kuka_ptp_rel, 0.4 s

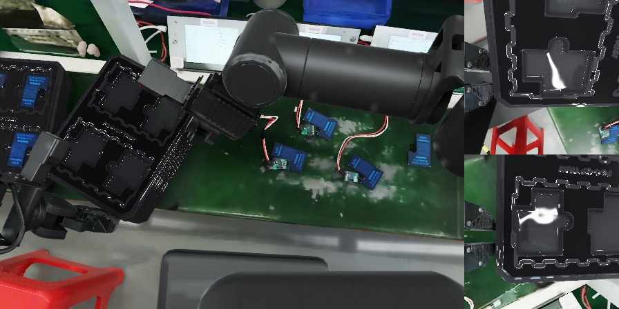R joints -80 -5 93 -84 -107 63 -33, 379 139 108, 14 25 -96, 92 -40 3, 16. L joints -93 107 -118 -133 89 57 -8, 176 288 109, 2 -49 -87, -36 -82 45, 16. Camera 148 54 844, 23 2 -97, 8 -100 0

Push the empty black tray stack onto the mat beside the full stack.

R: PTP_REL {A1 -0.27, A2 -0.17, A3 -0.02, A4 0.84, A5 2.02, A6 -0.10, A7 3.38}
R: GRIP(16.1)
L: PTP_REL {A1 0.00, A2 -0.24, A3 -0.27, A4 0.25, A5 0.05, A6 -0.25, A7 0.11}
L: GRIP(16.4)
